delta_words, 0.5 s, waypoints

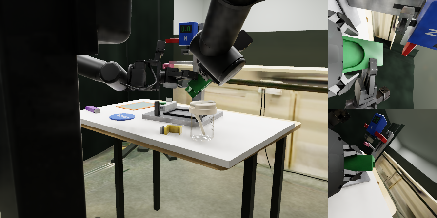R 161 82 976, 10 24 97, 65 72 -24, 45. L 122 112 993, 99 10 0, 4 -35 -94, 106. Camera 276, 0 21 98, 100 0 0

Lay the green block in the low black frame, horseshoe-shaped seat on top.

R right 0 close 14 L right 15 close 29
